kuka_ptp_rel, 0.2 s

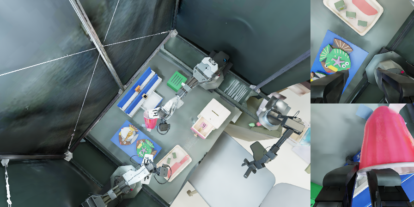R joints -9 20 -8 -12 70 -51, 114 0 136, 21 9 -97, 65 73 21, 7. L joints -17 -34 31 0 92 42, -44 296 232, -1 0 -100, -51 86 0, 52. Camera -40 195 1511, 14 -17 -97, -78 -62 -1

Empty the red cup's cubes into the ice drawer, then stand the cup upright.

R: PTP_REL {A1 -0.05, A2 -0.04, A3 0.13, A4 0.03, A5 -0.12, A6 0.02}
R: GRIP(3.6)
L: GRIP(52.3)
